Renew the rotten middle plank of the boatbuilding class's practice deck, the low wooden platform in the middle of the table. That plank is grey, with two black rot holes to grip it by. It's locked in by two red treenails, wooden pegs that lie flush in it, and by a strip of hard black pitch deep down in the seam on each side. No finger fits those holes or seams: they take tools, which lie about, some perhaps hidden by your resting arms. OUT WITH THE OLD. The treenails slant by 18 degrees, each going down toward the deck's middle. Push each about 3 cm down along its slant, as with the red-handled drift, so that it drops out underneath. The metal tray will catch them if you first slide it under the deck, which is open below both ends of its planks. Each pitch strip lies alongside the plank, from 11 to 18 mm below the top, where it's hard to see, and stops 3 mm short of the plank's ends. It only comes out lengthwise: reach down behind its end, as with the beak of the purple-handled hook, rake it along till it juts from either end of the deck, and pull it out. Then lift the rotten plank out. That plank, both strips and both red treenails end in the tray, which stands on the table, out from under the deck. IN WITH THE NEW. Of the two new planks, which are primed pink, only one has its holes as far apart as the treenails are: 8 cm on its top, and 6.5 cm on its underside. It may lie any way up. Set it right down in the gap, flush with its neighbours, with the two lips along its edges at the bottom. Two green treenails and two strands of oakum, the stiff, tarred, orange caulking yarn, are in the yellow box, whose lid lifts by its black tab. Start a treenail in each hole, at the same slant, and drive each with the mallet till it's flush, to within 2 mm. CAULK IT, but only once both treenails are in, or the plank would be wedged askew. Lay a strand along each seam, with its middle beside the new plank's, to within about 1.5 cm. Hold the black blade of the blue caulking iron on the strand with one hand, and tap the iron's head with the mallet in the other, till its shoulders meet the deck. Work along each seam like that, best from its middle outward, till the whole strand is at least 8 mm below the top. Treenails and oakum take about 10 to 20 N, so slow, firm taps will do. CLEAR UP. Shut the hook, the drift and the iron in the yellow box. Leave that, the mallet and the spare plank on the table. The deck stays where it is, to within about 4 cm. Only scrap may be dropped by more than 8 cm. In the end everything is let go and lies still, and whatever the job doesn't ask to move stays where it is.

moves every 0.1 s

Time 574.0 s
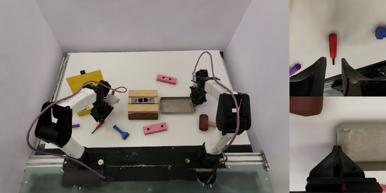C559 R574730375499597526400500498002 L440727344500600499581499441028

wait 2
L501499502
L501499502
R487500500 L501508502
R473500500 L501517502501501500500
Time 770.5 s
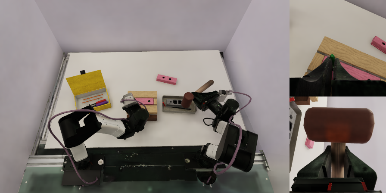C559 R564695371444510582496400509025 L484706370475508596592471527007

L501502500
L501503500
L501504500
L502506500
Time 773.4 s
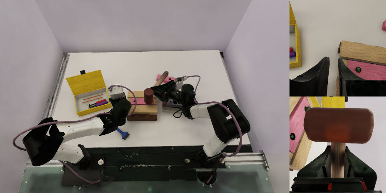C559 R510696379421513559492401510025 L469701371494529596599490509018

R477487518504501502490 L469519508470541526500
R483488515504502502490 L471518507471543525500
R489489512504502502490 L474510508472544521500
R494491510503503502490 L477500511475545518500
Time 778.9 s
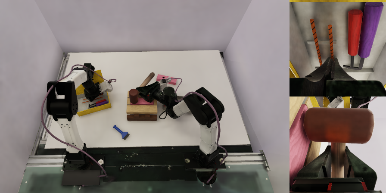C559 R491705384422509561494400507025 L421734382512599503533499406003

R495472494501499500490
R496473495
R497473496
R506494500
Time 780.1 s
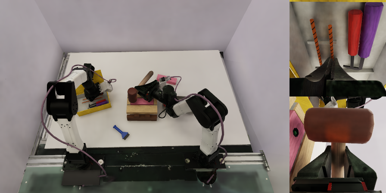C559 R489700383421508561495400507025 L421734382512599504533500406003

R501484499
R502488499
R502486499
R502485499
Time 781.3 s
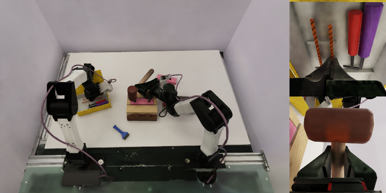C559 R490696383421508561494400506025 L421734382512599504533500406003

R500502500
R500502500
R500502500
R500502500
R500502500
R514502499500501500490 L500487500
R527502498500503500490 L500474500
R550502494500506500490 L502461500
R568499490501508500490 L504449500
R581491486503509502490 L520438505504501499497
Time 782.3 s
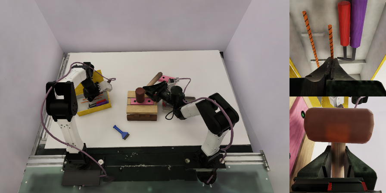C559 R504700382427513567492401511025 L421728380512599499533495406003

R584486483505509502490 L535433506506501497497
R583488479505507502490 L557441502505503496497
R582493476504506501490 L575450499504506496497
R578498475502505500490 L584463496502508497497
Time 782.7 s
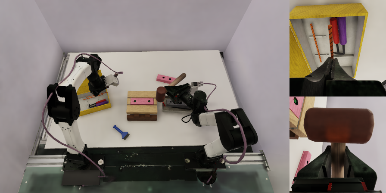C559 R533695380438508578496400507025 L437715380514599501527497404003

R574502473500503500490 L585469495502508498497
R561505473498501499490 L583474497503508499497
R550511474496499500490 L582481498502508500497
R532516476493496500490 L582488498501508501497
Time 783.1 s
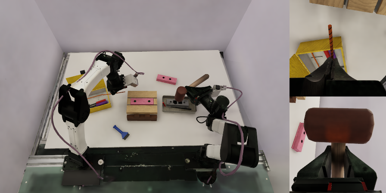C559 R557691377448503585495400501025 L463708378515599500514498401003

R520519478492494501490 L582491497501508502497
R513519481492494502490 L577492497502508502497
R512517483493496502490 L572493497503507502497
R507515486493496503490 L560499497503505502497
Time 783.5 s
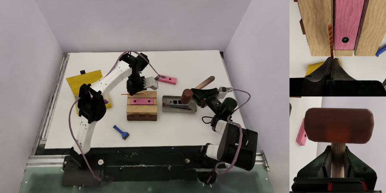C559 R564692374447504585494400501025 L488707376515599497502497400003

R502515488493496503490 L550505498503503502497
R497515489493496503490 L532512499503501502497
R496514490493496503490 L521515502504500502497
R497514492493497503490 L511509505505499501497
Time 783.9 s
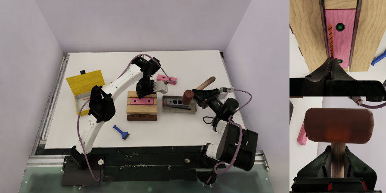C559 R564692373446505584493400501025 L497711374512599495500495400003

R498514492493498504490 L509505507505499500497
R498513493493499503490 L509502508505499499497
R499511495494499503490 L509500508505500499497
R499506497496499502490 L509499508505500499497
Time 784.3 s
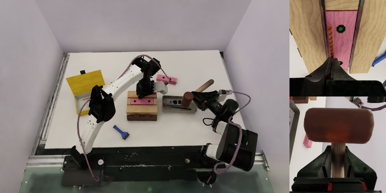C559 R564695372445508583496400507025 L497712374512599495500495400003

R500502499 L508499508505500499497
L508499507505500499497
L508499506504500499497
L506498505503500499497
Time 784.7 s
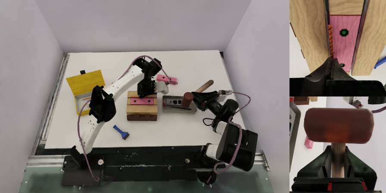C559 R564695371444509583496400508025 L498712375512599498500498400003

L503498503
L501498502
L499498501
L499498500
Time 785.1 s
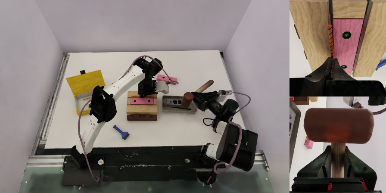C559 R564695371444509583496400508025 L499712376512599500500500400003

L499498500
L499498500
L499498500
L499498500
L499498500
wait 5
L498501500
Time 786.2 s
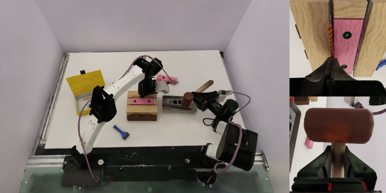C559 R564695371444509583496400508025 L499712376512599500500500400003

L496503500
L496505500
L497507498
L498506499
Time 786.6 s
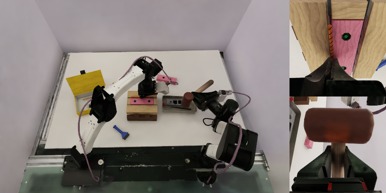C559 R564695371444508583496400508025 L499714376511599499500499400003

L499504500
L499502500
L498501500
L498499499
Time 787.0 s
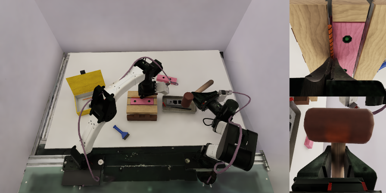C559 R564695371444508583496400508025 L499715376512599499500499400003

L498499499
L498498499501500500514
L498498499
L499498500
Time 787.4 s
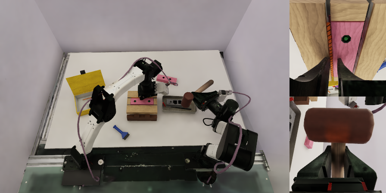C559 R564695371444508583496400508025 L499715375512599499500499400016

L499498501500500500491
L500498501500500500490
L500498501500500500494
hold
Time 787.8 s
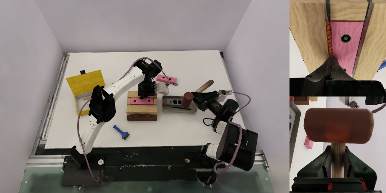C559 R564695371444508583496400508025 L499715375512599499500499400003

L500498501
L500498501
L500498502501500500505
L500499502500500500505
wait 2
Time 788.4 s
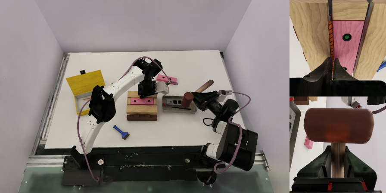C559 R564695371444508583496400508025 L499713376513599500500500400006

L499503500
L498505499
L499505499499500501508
L499505500500500501508
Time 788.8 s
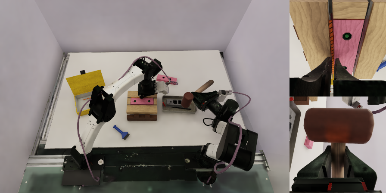C559 R564695371444508583496400508025 L499713376513599500500500400011

L499505500500500501506
L499505500
L499505499
L499504499
L499504498
L500504499
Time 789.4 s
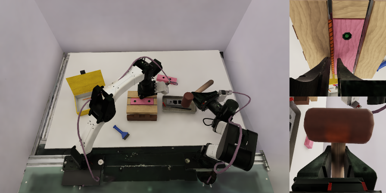C559 R564695371444508583496400508025 L498714376512599500500500400014

L500503499
hold
hold
hold
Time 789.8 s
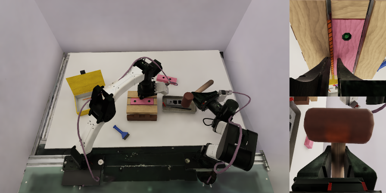C559 R564695371444508583496400508025 L498714376511599500500500400014

hold
L501495500
L501489499
L490481501500498500500
L480473504502497501500
L455473507503494502500
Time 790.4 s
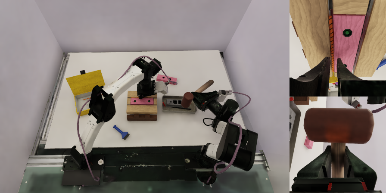C559 R564695371444508583496400508025 L496713376510599500502499400014

L434471511506491503500
L419475513508490503500
L418480518512490502500
L423491521513491502500
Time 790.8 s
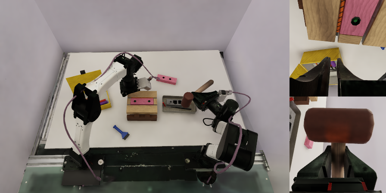C559 R564695371444508583496400508025 L471709377504600503514502401014

L426502522513492503500
L427506523513493504500
L426507524513493504500
L428504525514493504500
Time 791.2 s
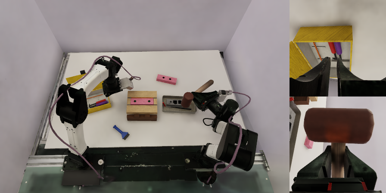C559 R564695371444508583496400508025 L446715380498600508525508404014

L429503525514493504500
L438502524513495503500
L445502521512496503500
L462505518511498503500
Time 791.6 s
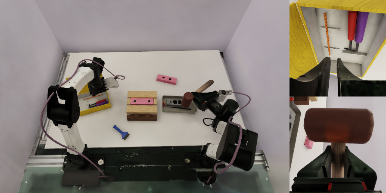C559 R564695371444508583496400508025 L426719384494599515533516407014

L474508515509500502500
L488503512508501501500
L495496512507502500500
L498492510506501500500
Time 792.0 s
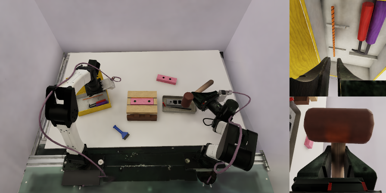C559 R564695371444508583496400508025 L421723386492598519533520408014

L499491507504501500500
L499492505504500500500
L499492504503500500500
L499492504503500500500
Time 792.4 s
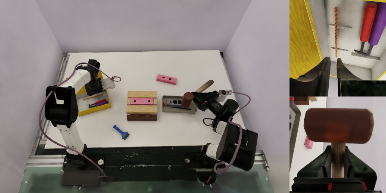C559 R564695371444508583496400508025 L421722387492598520532522408014

L499493502
L499494502
L499496502
hold
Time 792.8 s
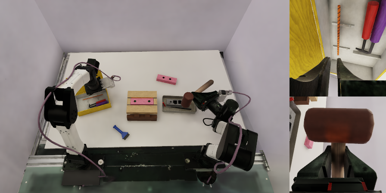C559 R564695371444508583496400508025 L421721387492597522532523408014

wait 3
L502510502
L503519502502501501500
L502528502
L502536499501500501500
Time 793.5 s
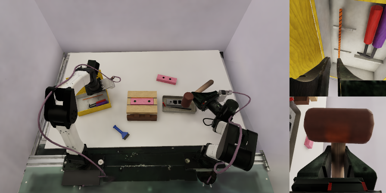C559 R564695371444508583496400508025 L421724388492597524532526409014

L502535500
L503534502501501501500
L503531501
L503527499
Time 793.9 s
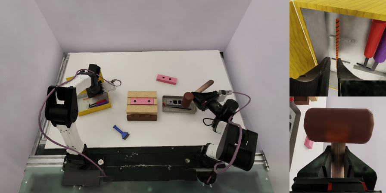C559 R564695371444508583496400508025 L421730388492596527532528410014

L503520498
L503516497
L503515495497501501500
L502515494496500501500
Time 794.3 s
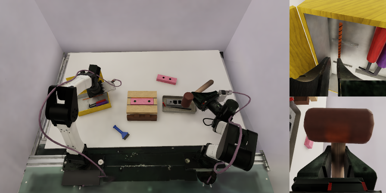C559 R564695371444508583496400508025 L421731390492595529532530410014

L502515493496501501500
L501514493496500501500
L501509494
L502504498
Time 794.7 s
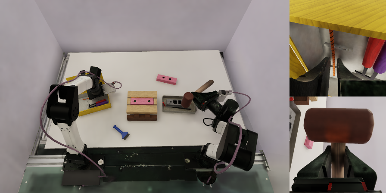C559 R564695371444508583496400508025 L420734388491596526532527409014

L502501500500500500486
L502501500500500500486
L502501499500500499492
hold
